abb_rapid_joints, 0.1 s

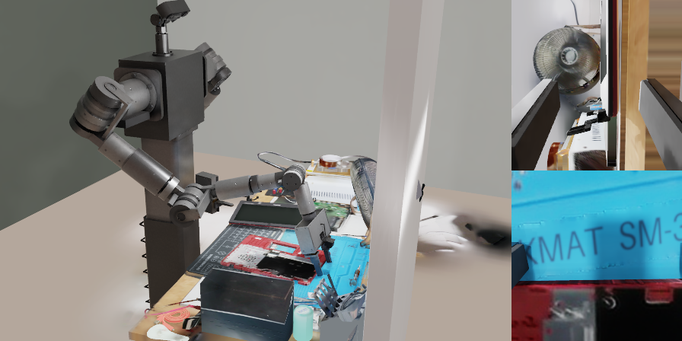R joints 141 -100 -92 -54 -9 87 13, 625 -196 20, 32 -4 -95, -9 -100 1, 80. L joints -44 -75 147 -88 146 66 -39, 169 160 29, 96 -28 1, 0 0 -100, 39. Camera 946 -1675 874, -32 88 -34, 94 34 0
T_ROB_R: MoveAbsJ [140.8,-100.0,-92.3,-54.4,-9.4,87.0,12.9], vmax, fine, tool0;
T_ROB_R: g_MoveTo 79.5;
T_ROB_L: MoveAbsJ [-44.4,-75.0,146.7,-87.8,146.1,65.7,-39.1], vmax, fine, tool0;
T_ROB_L: g_MoveTo 39.2;

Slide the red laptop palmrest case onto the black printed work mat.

T_ROB_R: MoveAbsJ [136.2,-100.2,-94.0,-62.2,-9.5,90.7,13.3], vmax, fine, tool0;
T_ROB_R: g_MoveTo 80.0;
T_ROB_L: g_MoveTo 38.0;
